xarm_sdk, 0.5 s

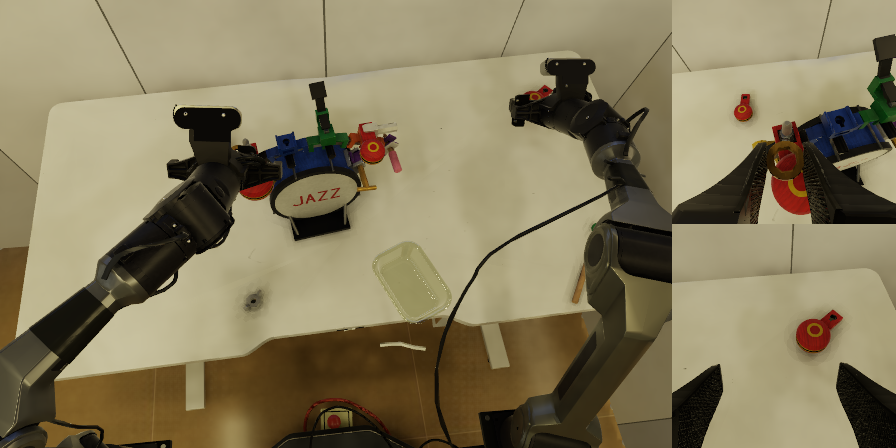R 557 -428 135, 74 -1 -67, -3 -100 -1, 86. L 394 100 279, 77 -7 -64, -10 -100 0, 26. Camera -7 -15 868, 43 -3 -90, -7 -100 -1
right.set_servo_cartesian([557.3, -427.7, 135.3, -179.1, -47.7, -2.3])
right.set_gripper_position(729)
left.set_servo_cartesian([393.9, 100.3, 278.8, -179.9, -50.3, -5.5])
left.set_gripper_position(223)

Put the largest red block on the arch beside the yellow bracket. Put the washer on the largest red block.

right.set_servo_cartesian([584.0, -460.2, 84.1, -180.4, -48.9, -3.7])
right.set_gripper_position(731)
left.set_gripper_position(0)
